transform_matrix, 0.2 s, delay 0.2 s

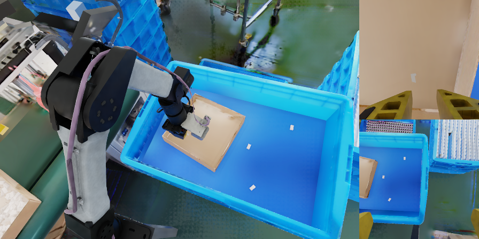R 273 -276 498, 50 0 -87, 0 -100 0, 94. L 343 158 83, -5 -14 -99, -98 19 2, 23. Camera 80 -20 744, 40 28 -87, 30 -94 -16
right matrix: 0.865 -0.004 0.502 0.273 -0.003 -1.000 -0.002 -0.276 0.502 0.000 -0.865 0.498; gripper: 0.094
left matrix: -0.186 -0.981 -0.047 0.343 -0.972 0.191 -0.137 0.158 0.143 0.020 -0.989 0.083; gripper: 0.023

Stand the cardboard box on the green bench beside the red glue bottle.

left matrix: -0.230 -0.964 -0.132 0.283 -0.855 0.265 -0.446 0.139 0.465 0.010 -0.885 0.088; gripper: 0.030
